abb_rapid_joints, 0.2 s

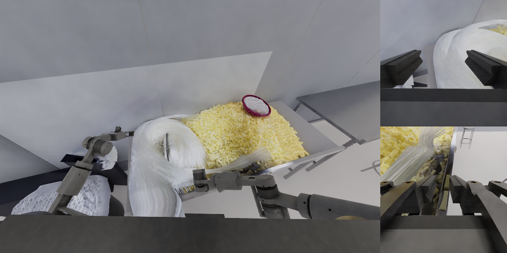R joints 130 -115 4 23 -165 97 150, 443 -292 100, 38 -72 -58, -90 -44 -4, 25. L joints 76 95 -96 -93 9 59 -17, 698 467 264, 74 -1 -67, 0 -100 1, 74. Torso joints 169. Base. Camera 109 3 981, 67 1 -74, 1 -100 0
T_ROB_R: MoveAbsJ [130.3,-114.7,3.7,23.3,-165.3,96.8,150.3], vmax, fine, tool0;
T_ROB_R: g_MoveTo 25.0;
T_ROB_L: MoveAbsJ [76.1,94.8,-95.6,-93.3,9.5,58.6,-16.6], vmax, fine, tool0;
T_ROB_L: g_MoveTo 74.2;
Set_torso [168.5];
Set_base [0.0,0.0,0.0];

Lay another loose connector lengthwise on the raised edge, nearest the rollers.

T_ROB_R: MoveAbsJ [130.1,-114.7,2.7,25.3,-165.3,96.0,150.7], vmax, fine, tool0;
T_ROB_R: g_MoveTo 27.0;
T_ROB_L: MoveAbsJ [76.3,95.0,-95.8,-92.2,9.7,57.3,-16.6], vmax, fine, tool0;
Set_torso [176.3];
